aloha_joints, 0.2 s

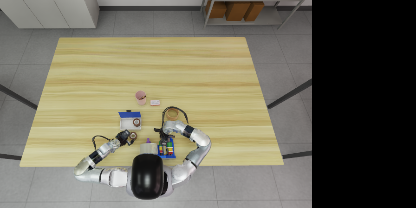R joints -80 -56 80 -7 0 -30 69, 222 -59 122, -12 23 -97, -10 -97 -21, 0. L joints -11 79 -29 -35 -71 39 5, 237 140 81, 50 -41 -76, 64 77 0, 69. Camera 14 -26 1101, 40 0 -92, 0 -100 0
[-0.192, 1.380, -0.500, -0.617, -1.232, 0.683, 0.092, 0.82, -1.388, -0.970, 1.400, -0.128, -0.003, -0.531, 1.197, 0.00]

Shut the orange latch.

[-0.197, 1.265, -0.587, -0.532, -1.087, 0.654, 0.064, 0.83, -1.297, -0.989, 1.424, -0.126, -0.076, -0.462, 1.111, 0.00]
